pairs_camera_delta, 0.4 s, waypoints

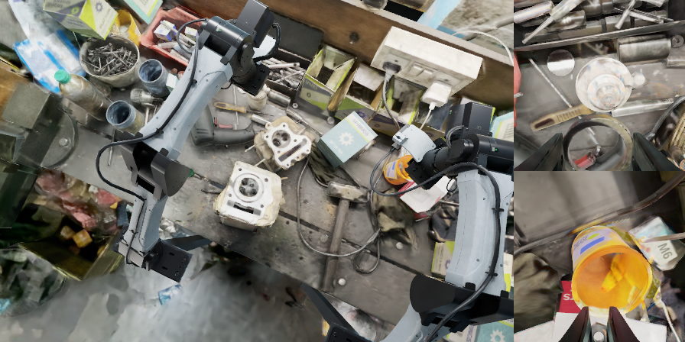R 385 -9 725, 5 7 100, 73 -68 2, 13. L -17 -222 738, 14 -3 99, 86 51 -11, 42. Camera 844, 0 -18 -98

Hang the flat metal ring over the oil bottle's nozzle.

R: position x=+14 y=-6 z=+1 rotation rx=+0.9 ry=+2.0 rz=-0.3 grip=-12 | L: position x=+1 y=-1 z=-7 rotation rx=+0.5 ry=+0.6 rz=+1.5 grip=-12
